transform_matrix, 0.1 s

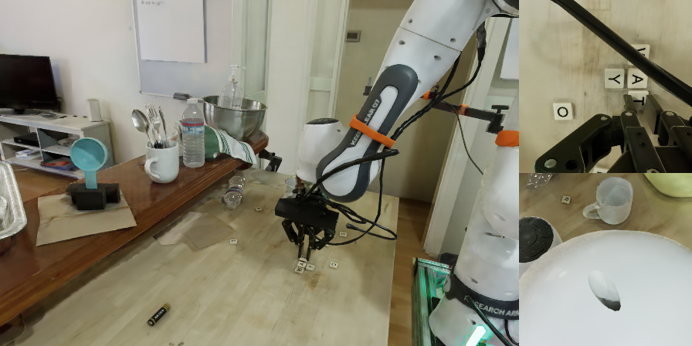R 363 -47 20, 0 0 -100, 100 0 0, 17. Camera 223 634 518, 35 -86 -38, -92 -39 5
matrix: 0.003 1.000 0.002 0.363 1.000 -0.003 0.002 -0.047 0.002 0.002 -1.000 0.020; gripper: 0.017

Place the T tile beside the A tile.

matrix: -0.001 1.000 0.000 0.363 1.000 0.001 -0.001 -0.049 -0.001 0.000 -1.000 0.022; gripper: 0.000
